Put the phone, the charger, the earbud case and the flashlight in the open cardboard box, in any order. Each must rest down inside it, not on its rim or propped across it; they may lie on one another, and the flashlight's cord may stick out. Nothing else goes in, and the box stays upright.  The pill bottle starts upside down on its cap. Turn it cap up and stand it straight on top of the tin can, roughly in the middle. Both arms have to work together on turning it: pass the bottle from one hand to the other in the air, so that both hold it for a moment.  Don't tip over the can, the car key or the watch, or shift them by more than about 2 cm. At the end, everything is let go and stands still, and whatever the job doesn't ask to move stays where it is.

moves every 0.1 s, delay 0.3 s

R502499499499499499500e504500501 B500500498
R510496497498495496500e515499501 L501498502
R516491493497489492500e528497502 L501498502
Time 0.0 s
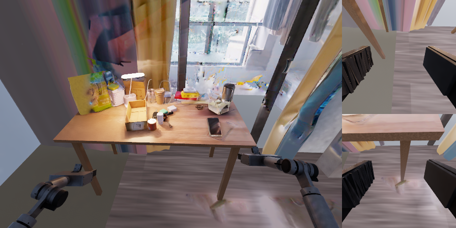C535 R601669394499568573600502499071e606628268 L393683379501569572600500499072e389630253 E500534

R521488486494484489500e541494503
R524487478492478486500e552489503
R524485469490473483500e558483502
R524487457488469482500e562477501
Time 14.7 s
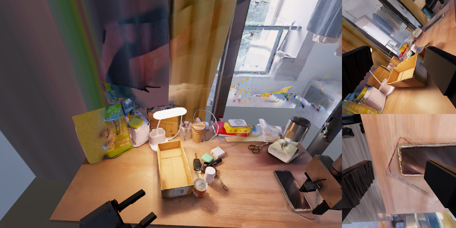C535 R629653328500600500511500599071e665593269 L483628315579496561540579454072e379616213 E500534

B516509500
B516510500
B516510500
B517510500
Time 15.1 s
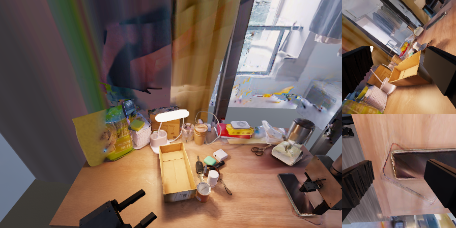C535 R623654326500600500511500599071e659594268 L477629313579496561540579454072e373617212 E500534

B517509500
B517509500
B517509500
B517510500
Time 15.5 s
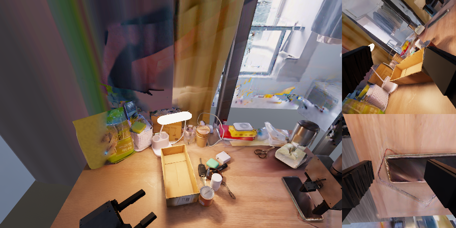C534 R630651331500600500510500600071e667592273 L484626317578496562541579455072e381614215 E500534

B516510500
B516510500
B516510500
B517509500
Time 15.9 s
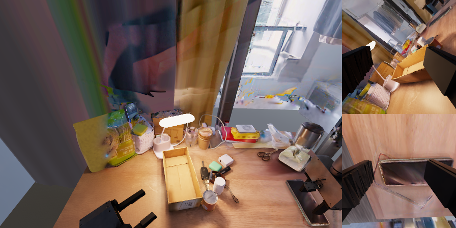C534 R628652328500600500510500599071e665593270 L482628315579496562540579454072e379616213 E500534

B517509500
B517509500
B517509500
B516510500
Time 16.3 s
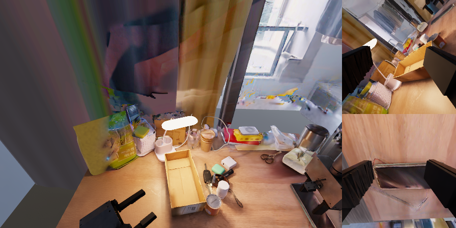C535 R628656331500600500509500600071e665597273 L482632316578496563541579455072e379619213 E500534

B512507500
B508505500
hold
hold
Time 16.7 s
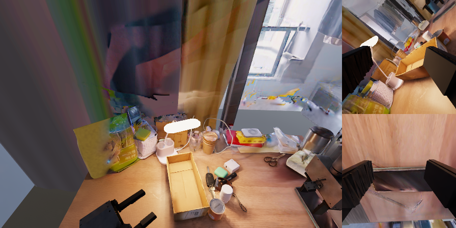C535 R628659329500600500510500600071e665600271 L482635315578496562540579455072e380623213 E500534

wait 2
R501505502
R502511504
R502514504
R501514504500499500500
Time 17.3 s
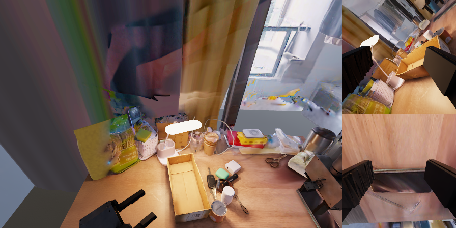C535 R631654330500600500510500599071e667594272 L485629316578496562540579455072e382617214 E500534

R501513504
R501513504
R501513504500499500500
R501513504
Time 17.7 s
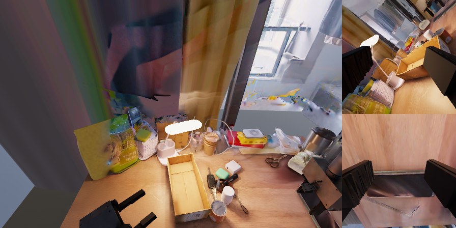C535 R632659332500600500509500600071e666596271 L485629316578496562540579455072e382617214 E500534

R501513503
R501514503
R501514503500499500500
R500513503
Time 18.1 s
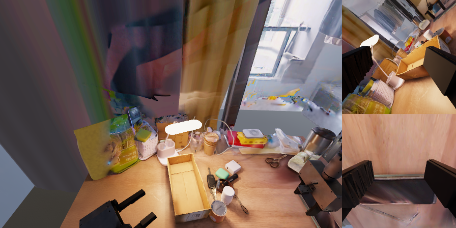C535 R632664333500600500508500600071e665597271 L485629316578496562540579455072e382617214 E500534

R505510501
R509507499
R512503500500504500500
R513501502500508500500
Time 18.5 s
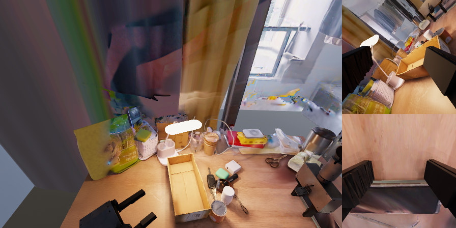C535 R633670335500600500507500600071e664599271 L485629316578496562540579455072e382617214 E500534

R514500502500510500500
R514500502500511500500
R514500501500510500500
R514500501500510500500
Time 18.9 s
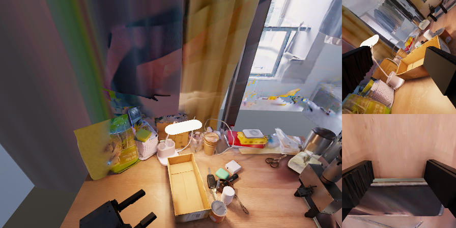C535 R638671335499600500516500599071e665599269 L485629316578496562540579455072e382617214 E500534

R515500501499510500500
R514500500499510500500
R514500499500510500500
R514500499500510500500
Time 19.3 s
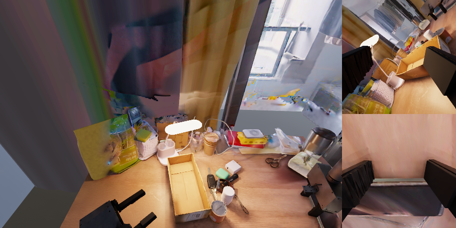C535 R644671336499600500531500595071e666598268 L485629316578496562540579455072e382617214 E500534

R514500498500510499500
R514500498500510500500
R514500497500510500500
R515500496500511500500
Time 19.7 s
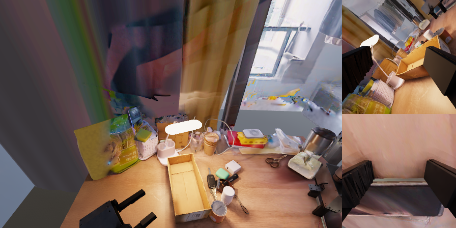C535 R650671336500600500545500589071e666597267 L485629316578496562540579455072e382617214 E500534

R514501496500510500500
R514501496500510500500
R513500495500510500500
R513500493500510500500
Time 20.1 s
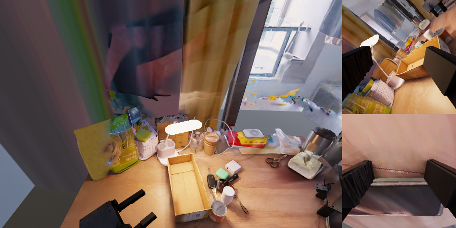C535 R656671334500600500558500582071e667596264 L485629316578496562540579455072e382617214 E500534

R513500492500511500500
R513500492499511500500
R512500492499510500500
R511500492500510500500
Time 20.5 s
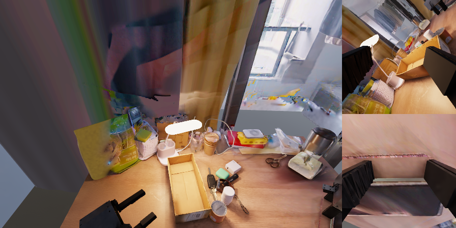C535 R661671333500600500568500573071e668595262 L485629316578496562540579455072e382617214 E500534

R511501491500511500500
R511501491500511500500
R511500490500510500500
R511500489500510500500
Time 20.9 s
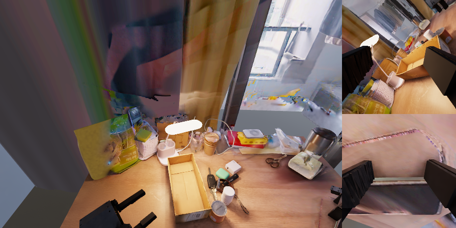C535 R666671330500600500579500561071e669594259 L485629316578496562540579455072e382617214 E500534

R507500493500506500500
R505501494500506500500
R506500493500508500500
R506500493499506500500
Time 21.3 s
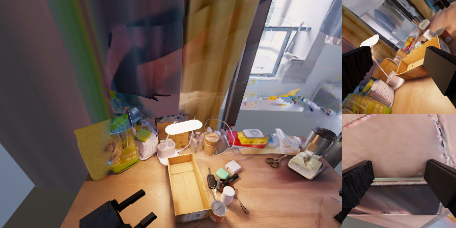C535 R671671326500600500587500549071e670593255 L485629316578496562540579455072e382617214 E500534

R505500493500506500500
R505500494500506500500
R505501493500506500500
R504500495500505500500
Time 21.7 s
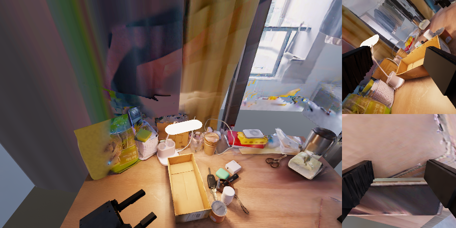C535 R673671324500600500591500541071e670593253 L485629316578496562540579455072e382617214 E500534

R503500494500504500500
R503500495500504500500
R503500495500504500500
R503500496500504500500
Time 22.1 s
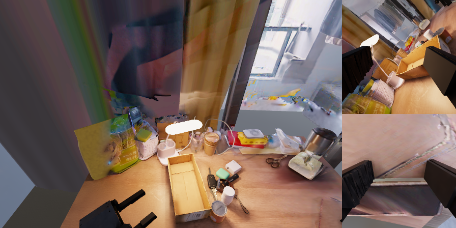C535 R675671321500600500594500533071e670592250 L485629316578496562540579455072e382617214 E500534

R503501496500504500500
R502501496500503500500
R501500497
R501500497500502500500
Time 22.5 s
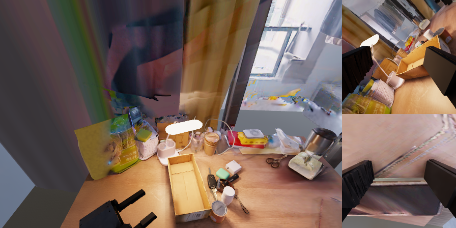C535 R676671320500600501596500527071e670592248 L485629316578496562540579455072e382617214 E500534

R502500496500503500500
R502500496500504500500
R502500496499504500500
R502500496499503500500
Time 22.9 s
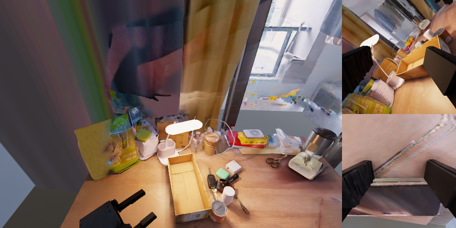C535 R677671318500600501597500524071e670592247 L485629316578496562540579455072e382617214 E500534

R502500496500503500500
R502500496500503500500
R501500497
R501500499
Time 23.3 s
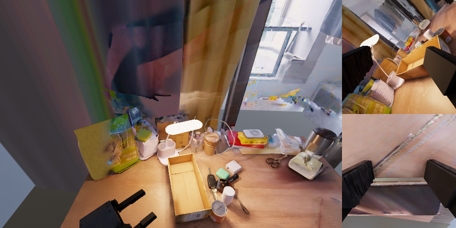C535 R677671317500600500598500519071e670592246 L485629316578496562540579455072e382617214 E500534

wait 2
R502500494500505500500
R504500489500510500500
R506501486500511500500
R505501486500511500500
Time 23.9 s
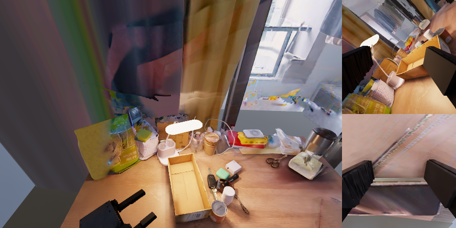C535 R678671316500600500599500515071e669592245 L485629316578496562540579455072e382617214 E500534

R503500485500507500500
R500499485
R499499485501502500500
R500499487
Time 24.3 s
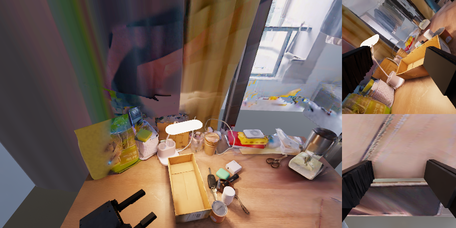C535 R680671310500600500600500501071e669591240 L485629316578496562540579455072e382617214 E500534

R500494492503504503500
R500488498505506505500
R499488496508508507500
R498489493510510508500
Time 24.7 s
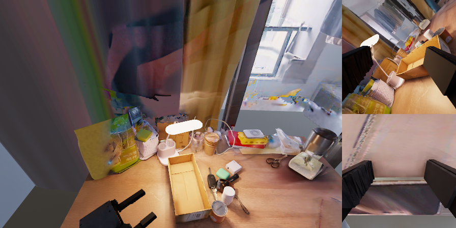C535 R679670305498600503600502497071e667591233 L485629316578496562540579455072e382616214 E500534

R497492489510511509500
R496494488511511509500
R495495487511512509500
R495495487511512510500
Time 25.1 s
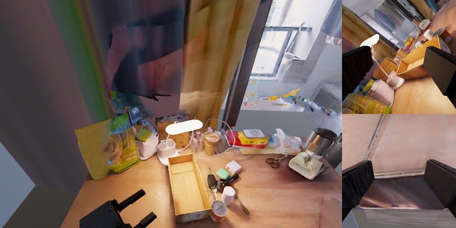C535 R678665303487598517598515485071e662591224 L485629316578496562540579455072e382616214 E500534

R496494487511511510500
R496494487511512509500
R495495487511512509500
R495495487511511509500
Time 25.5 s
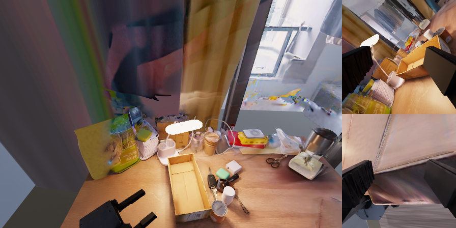C535 R676662299478591536591533473071e653594212 L485629316578496562540579455072e382616214 E500534

R495495488511512510500
R495495488511512510500
R495496487511512510500
R495497487511512510500
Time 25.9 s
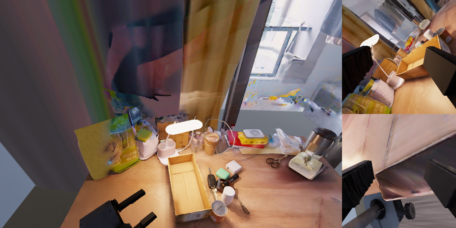C535 R673660294474579555580550466071e641597205 L485629316578496562540579455072e382616214 E500534

R495499487511512509500
R495499487511512509500
R495500487511511510500
R495502487511511510500
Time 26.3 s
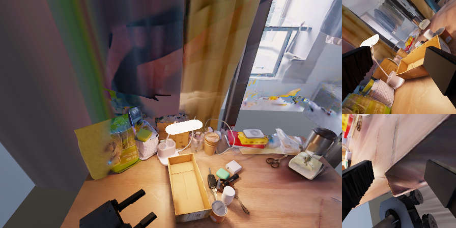C535 R672658290474567570567564463071e631600201 L485629316578496562540579455072e382616214 E500534

R496503488512512509500
R496504489512512510500
R496506490511512510500
R497507492511512510500e485506502
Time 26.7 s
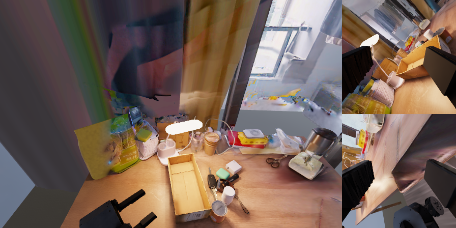C535 R670658285479551584551579465071e620604200 L485629316578496562540579455072e382616214 E500534

R498505495507507506500e494500499
R498506496506506505500
R498507497509508507500
R498507498507507506500
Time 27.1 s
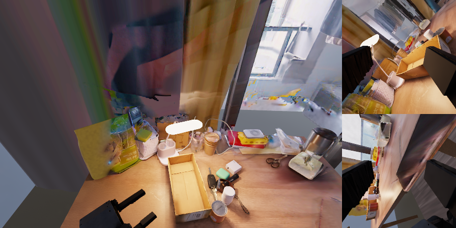C535 R668660281488534593534590472071e613608201 L485629316578496562540579455072e382616214 E500534

R500506499506507505500
R500506498507507506500
R499507499507506506500e500503504
R499506500505505504500e501501501
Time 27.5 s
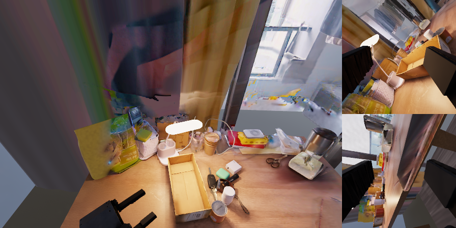C535 R668662280495523597524595479071e610610204 L485629316578496562540579455072e382616214 E500534

R500506499504504504500
R500505499504504504500
R500505500504504503500
R500504500504504503500
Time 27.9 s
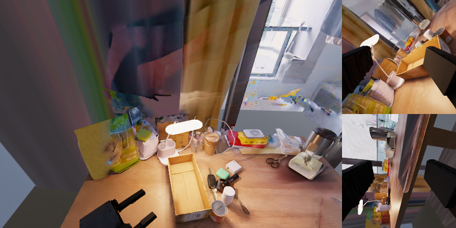C535 R668665279503514599514598486071e610612206 L485629316578496562540579455072e382616214 E500534

R500504500503504503500
R501504500503503503500
R500503500502502502500
R500503500502502501500
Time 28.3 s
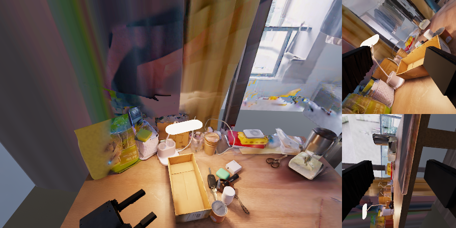C535 R668667279507509599509599490071e609614208 L485629316578496562540579455072e382616214 E500534

R500503500503503502500e504500500
R500504500503503503500e504500501
R499505500503503503500
R501505500503504503500
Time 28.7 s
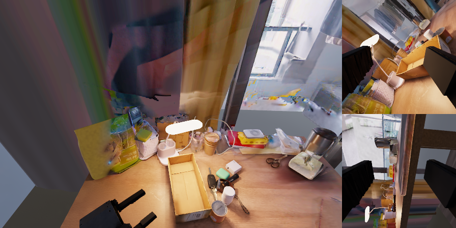C535 R668668279512504599505600495071e609615210 L485629316578496562540579455072e382616214 E500534

R500504500504503503500
R500504500503503502500
R501502501
hold
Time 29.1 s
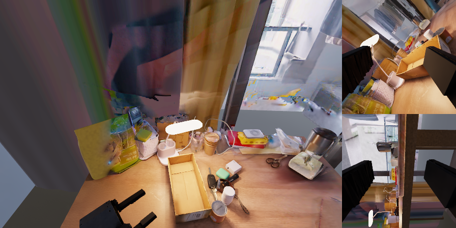C535 R668670279516501599500600499071e610616211 L485629316578496562540579455072e382616214 E500534

hold
hold
R502501502500500500462
R504502505500499500462
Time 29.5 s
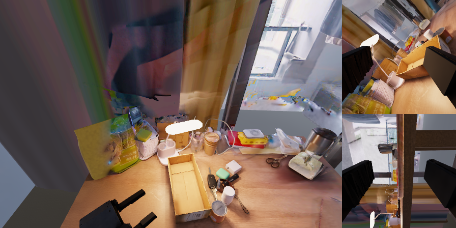C535 R668670279517500599500600500071e610617213 L485629316578496562540579455072e382616214 E500534

R504502506500499500486
R504501506
R503501506
R502501505
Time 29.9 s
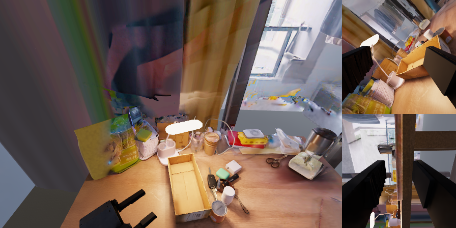C535 R669671280517500599500600500036e611617214 L485629316578496562540579455072e382616214 E500534

R502500504
R502500505
R501500504
R500500504
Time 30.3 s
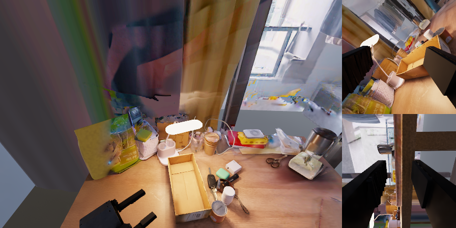C535 R670671282517500599500600500034e612618215 L485629316578496562540579455072e382616214 E500534

R500500504
R501500504e504498497
R501500503e505498497
R500500503
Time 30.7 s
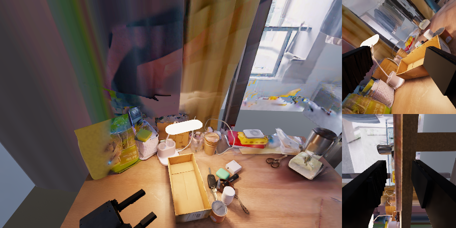C535 R671671284517499599501600500034e613618215 L485629316578496562540579455072e382616214 E500534

R501500504
R501500504
R500500504
R500500504
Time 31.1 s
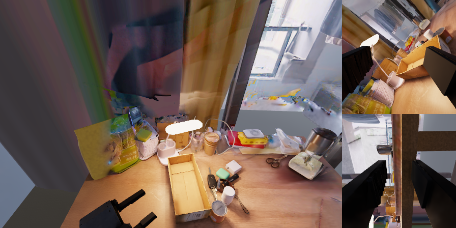C535 R671671286517500599500600500034e613618215 L485629316578496562540579455072e382616214 E500534

R500500503
hold
hold
hold
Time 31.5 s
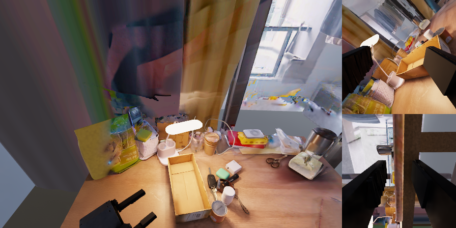C535 R672671287517499599501600500034e613618215 L485629316578496562540579455072e382616214 E500534

hold
R500500500500500501465
R501500500500500500465
R500498500501500500490
R500501500500500501491
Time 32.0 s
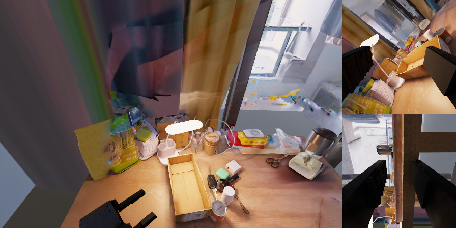C535 R672671287517499599500600501010e613618215 L485629316578496562540579455072e382616214 E500534

R500501500500500500491
R500494500
R500488500
R499487501500499502491
R498487503500498505491
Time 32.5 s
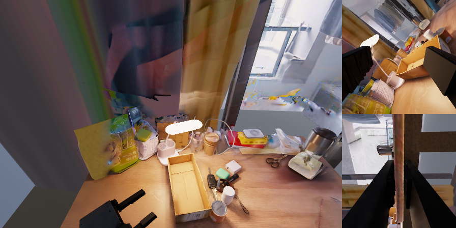C535 R672671287517500599500600500010e612617214 L485629316578496562540579455072e382616214 E500534

R497487504499497506491
R495487505499497507491
R495488505500497508491
R496488505500497508491e503490486
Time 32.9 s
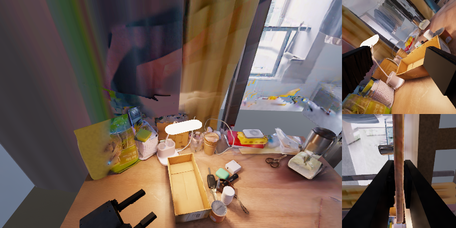C535 R671665289514501599494600500010e609615210 L485629316578496562540579455072e382616214 E500534

R496488505499497507491e504489485
R496488504499496507491
R496488505500497508491
R496488505500497508491
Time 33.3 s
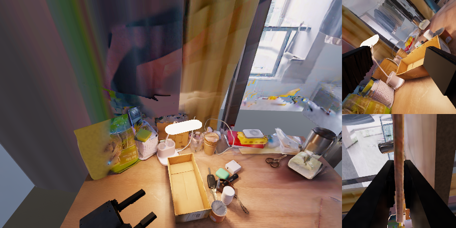C535 R668660292510504599481598498010e608612205 L485629316578496562540579455072e382616214 E500534

R495488505499496508491
R497488505499497507491
R497487505500497507491
R496487505500497508491
